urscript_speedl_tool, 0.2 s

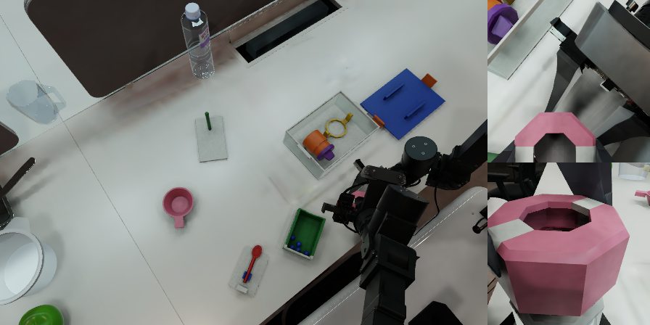R 251 732 175, -84 17 -52, -53 -1 85, 46. L 245 663 168, 14 81 56, 97 1 -26, 50. Camera 772, 0 93 37, 100 0 0

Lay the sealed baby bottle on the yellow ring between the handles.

speedl(in_tool([0.000, 0.000, 0.000, 0.00, 0.00, 0.00]), a=5) # right
rq_move(163) # right
speedl(in_tool([-0.016, 0.002, 0.020, 0.00, 0.00, 0.00]), a=5) # left
rq_move(150) # left
